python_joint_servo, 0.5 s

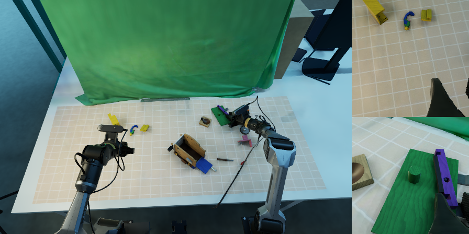R joints -11 138 -86 -82 -42 52, 569 -262 19, 69 53 -49, 60 -80 -2, 22. L joints -12 61 -62 0 60 0, 277 258 252, 54 -7 -84, -14 -99 0, 31. Camera -112 33 1027, 56 0 -83, -2 -100 -2
right.servo_j([-0.189, 2.407, -1.504, -1.427, -0.728, 0.908])
right.gripper.move(0.022)
left.servo_j([-0.204, 1.066, -1.074, 0.003, 1.044, 0.000])
left.gripper.move(0.031)

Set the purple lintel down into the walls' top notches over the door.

right.servo_j([-0.195, 2.380, -1.502, -1.460, -0.727, 0.948])
right.gripper.move(0.000)
left.gripper.move(0.032)
